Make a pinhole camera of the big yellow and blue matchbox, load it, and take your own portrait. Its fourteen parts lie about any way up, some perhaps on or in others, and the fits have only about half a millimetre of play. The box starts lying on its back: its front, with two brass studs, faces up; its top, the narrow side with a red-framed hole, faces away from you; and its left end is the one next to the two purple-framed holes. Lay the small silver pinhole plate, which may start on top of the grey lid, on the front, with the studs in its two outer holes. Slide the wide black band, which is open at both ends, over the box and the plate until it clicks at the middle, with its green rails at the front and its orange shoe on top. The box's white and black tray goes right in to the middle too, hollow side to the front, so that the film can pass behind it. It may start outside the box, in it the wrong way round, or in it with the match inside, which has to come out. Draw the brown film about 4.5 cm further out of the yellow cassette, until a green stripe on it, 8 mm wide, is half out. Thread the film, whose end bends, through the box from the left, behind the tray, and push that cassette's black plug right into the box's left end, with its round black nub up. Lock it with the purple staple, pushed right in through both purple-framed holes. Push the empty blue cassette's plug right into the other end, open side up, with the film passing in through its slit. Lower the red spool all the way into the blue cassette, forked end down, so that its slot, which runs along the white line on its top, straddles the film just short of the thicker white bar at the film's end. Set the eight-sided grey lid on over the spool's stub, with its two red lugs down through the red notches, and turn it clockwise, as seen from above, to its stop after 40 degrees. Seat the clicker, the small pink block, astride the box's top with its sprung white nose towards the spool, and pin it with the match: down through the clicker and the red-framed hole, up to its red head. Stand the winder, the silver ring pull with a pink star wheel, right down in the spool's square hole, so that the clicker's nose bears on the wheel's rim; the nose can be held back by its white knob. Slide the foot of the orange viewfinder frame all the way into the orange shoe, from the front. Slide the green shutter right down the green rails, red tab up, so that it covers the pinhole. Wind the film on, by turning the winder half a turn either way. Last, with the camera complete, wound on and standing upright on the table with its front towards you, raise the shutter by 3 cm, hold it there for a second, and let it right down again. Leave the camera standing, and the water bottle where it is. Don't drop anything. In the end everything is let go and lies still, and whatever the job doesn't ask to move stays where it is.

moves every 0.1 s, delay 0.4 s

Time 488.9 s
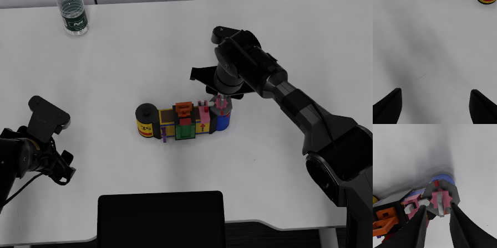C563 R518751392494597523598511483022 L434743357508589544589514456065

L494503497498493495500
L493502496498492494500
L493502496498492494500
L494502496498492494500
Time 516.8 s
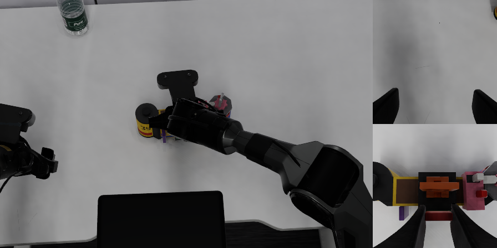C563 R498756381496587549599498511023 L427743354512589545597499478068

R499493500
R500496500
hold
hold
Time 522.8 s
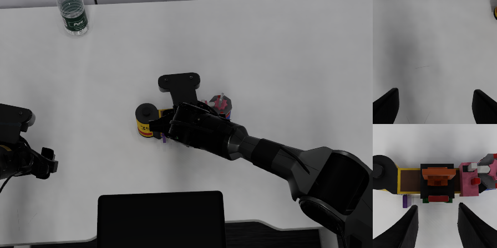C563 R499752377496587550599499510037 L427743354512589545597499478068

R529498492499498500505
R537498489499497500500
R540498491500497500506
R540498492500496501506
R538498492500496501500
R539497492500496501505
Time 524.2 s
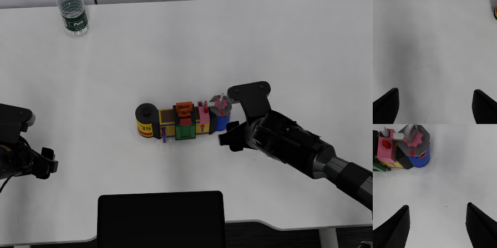C563 R534747368492588547598498520055 L427743354512589545597499478068

R538497491500496501506
R538497491500496500505
R537497491500496500500
R526499493
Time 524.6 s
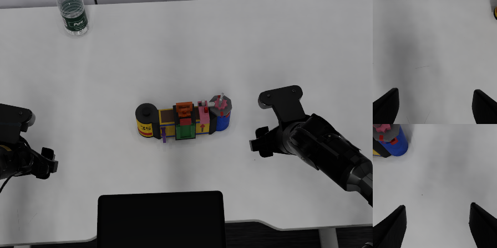C563 R547745364491588546597498523060 L427743354512589545597499478068

R521501493499498500505
R520501493499499500505
R520502493
R517502494499499500500
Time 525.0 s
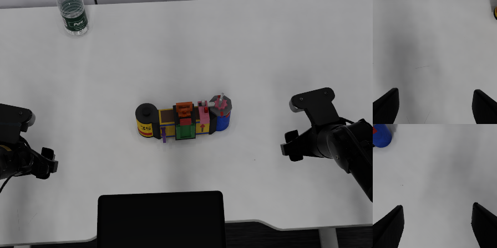C563 R558743363488588547596499527064 L427743354512589545597499478068

R513502496
R511502496
R510502497499499500500
R510502497
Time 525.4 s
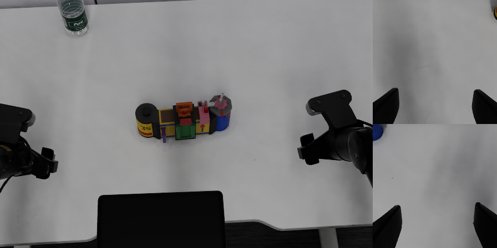C563 R565742361488588546596499528068 L427743354512589545597499478068

R509502497
R508502497
R506502498
R503503499
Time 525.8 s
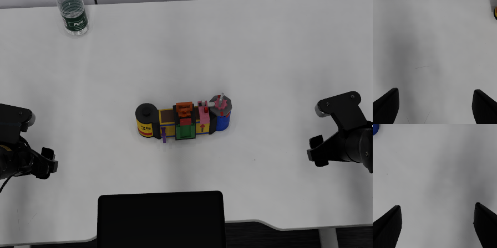C563 R568742360487588546595498530068 L427743354512589545597499478068

R502503499
R502503500
R502503500
R501503500
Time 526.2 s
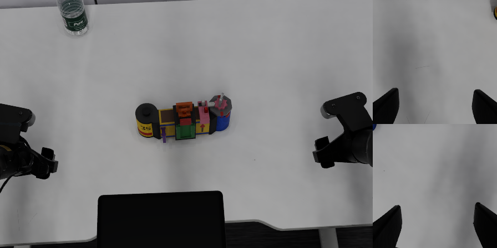C563 R570742359487588546595498531068 L427743354512589545597499478068

R501503500
R501502500
hold
hold
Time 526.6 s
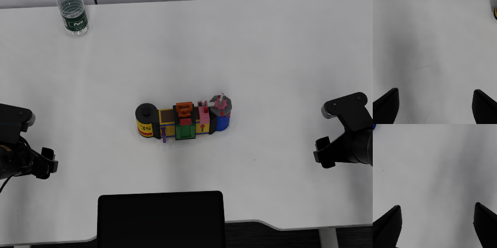C563 R570742359487588546595499531068 L427743354512589545597499478068

hold
hold
hold
hold
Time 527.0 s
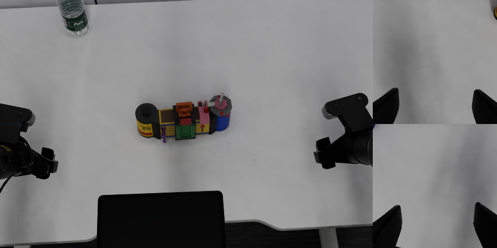C563 R571742359487588545595499530068 L427743354512589545597499478068

hold
hold
hold
hold
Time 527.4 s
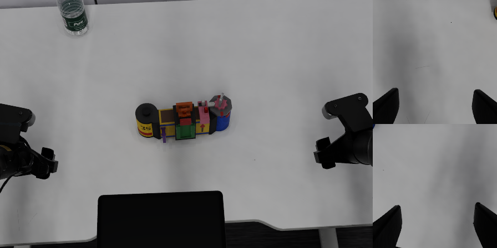C563 R571742359487588545595499530068 L427743354512589545597499478068

hold
hold
hold
hold
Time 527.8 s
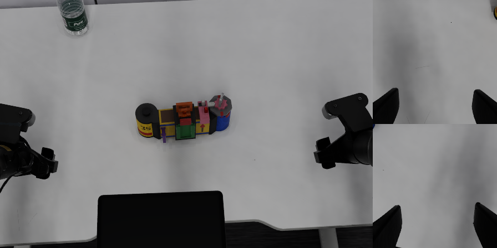C563 R571742359487588545595499530068 L427743354512589545597499478068

done
